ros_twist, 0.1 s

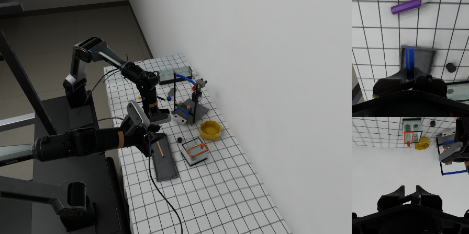R 281 -235 290, 86 28 -43, -26 96 9, 23. L 296 -41 86, 0 -16 -99, 100 5 -1, 12. Camera 199 -694 836, 20 67 -72, 96 -28 0

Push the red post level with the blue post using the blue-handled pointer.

right_twist: {linear: {x: 0.000, y: 0.000, z: 0.000}, angular: {x: 0.00, y: 0.00, z: 0.00}}
right_gripper: {position: 0.024}
left_twist: {linear: {x: -0.022, y: -0.066, z: -0.078}, angular: {x: 0.02, y: 0.02, z: -0.16}}
left_gripper: {position: 0.000}
